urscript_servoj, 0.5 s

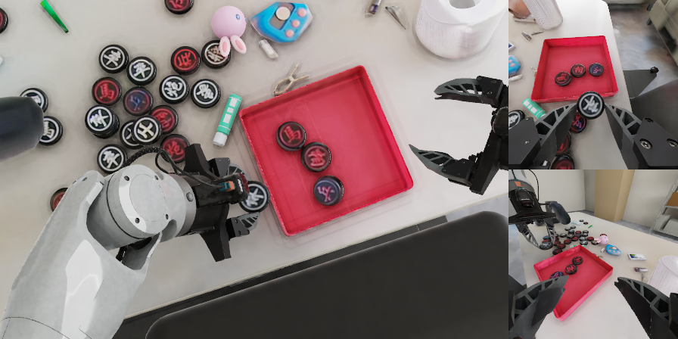R joints -120 -52 82 -69 19 -36 39, 218 -264 126, 57 67 -47, 76 -65 0, 78. L joints 94 -66 -47 -82 27 9 -47, 203 -6 77, -3 -58 -81, -100 4 0, 42. Camera 86 22 1075, 15 -5 -99, -30 -95 0
servoj([-2.0961, -0.9022, 1.4268, -1.1959, 0.3296, -0.6220, 0.6822]) # right
rq_move(4) # right
servoj([1.6370, -1.1465, -0.8283, -1.4347, 0.4627, 0.1617, -0.8261]) # left
rq_move(118) # left

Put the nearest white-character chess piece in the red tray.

rq_move(1) # right
servoj([1.5658, -1.2913, -0.7550, -1.3364, 0.5311, 0.2240, -0.8180]) # left
rq_move(152) # left
